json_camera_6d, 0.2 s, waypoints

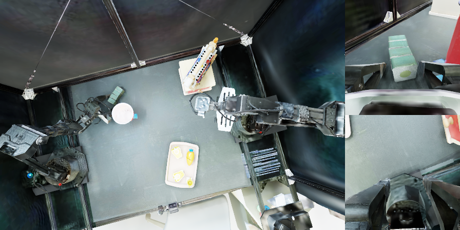R 180 -10 753, -11 8 99, 15 -98 9, 39. L -310 -77 994, 64 -64 44, 73 68 -6, 58. Camera 1002, 0 -9 -100
{"right": {"position": [0.180, -0.010, 0.753], "rotation": [-0.984, -0.155, -0.093, 0.146, -0.985, 0.093], "gripper": 0.039}, "left": {"position": [-0.310, -0.077, 0.994], "rotation": [0.257, -0.357, -0.898, 0.728, 0.683, -0.063], "gripper": 0.058}}

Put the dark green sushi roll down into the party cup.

{"right": {"position": [0.180, -0.010, 0.752], "rotation": [-0.983, -0.155, -0.094, 0.146, -0.985, 0.093], "gripper": 0.040}, "left": {"position": [-0.309, -0.077, 0.994], "rotation": [0.259, -0.358, -0.897, 0.728, 0.683, -0.062], "gripper": 0.054}}
